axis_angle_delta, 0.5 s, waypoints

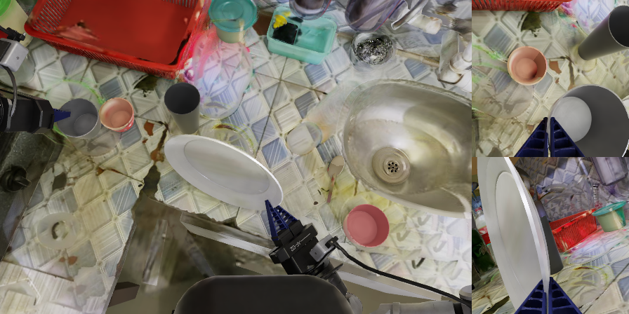R 287 -92 101, 84 49 22, 54 -76 -37, 4. L 440 298 235, 40 -39 -83, -37 -90 25, 4. Camera 156 6 859, 30 -3 -95, -2 -100 3

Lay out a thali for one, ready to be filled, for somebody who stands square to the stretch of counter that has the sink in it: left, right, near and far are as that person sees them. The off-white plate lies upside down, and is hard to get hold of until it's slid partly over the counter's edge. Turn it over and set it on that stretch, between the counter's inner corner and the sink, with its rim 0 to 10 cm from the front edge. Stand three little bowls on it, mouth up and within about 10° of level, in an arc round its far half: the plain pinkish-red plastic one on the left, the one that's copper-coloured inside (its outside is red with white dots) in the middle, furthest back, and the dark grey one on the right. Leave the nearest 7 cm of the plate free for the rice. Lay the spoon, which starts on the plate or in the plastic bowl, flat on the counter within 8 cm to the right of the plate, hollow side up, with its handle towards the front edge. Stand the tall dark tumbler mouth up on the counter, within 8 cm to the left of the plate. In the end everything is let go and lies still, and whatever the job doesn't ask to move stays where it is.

right position: 1.7 -5.1 -0.4; rotation: 0.45 0.89 0.01 35.7; gripper: 0.0
left position: 0.0 0.0 0.1; gripper: 0.0
